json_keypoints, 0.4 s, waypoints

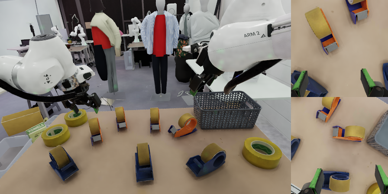R 472 -238 307, 46 17 -87, 58 -80 15, 81. L 494 235 211, 32 -4 -95, -6 -100 2, 81. Camera -93 -56 569, 89 5 -45, 2 -100 -7
{"right": {"points": [417.2, -257.8, 411.7, 442.4, -197.3, 299.2, 501.2, -278.3, 314.3]}, "left": {"points": [455.9, 239.7, 324.7, 491.3, 184.1, 212.4, 497.7, 285.1, 210.0]}}

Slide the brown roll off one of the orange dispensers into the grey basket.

{"left": {"points": [491.6, 224.3, 210.0, 534.4, 190.1, 92.9, 497.7, 278.8, 92.9]}}
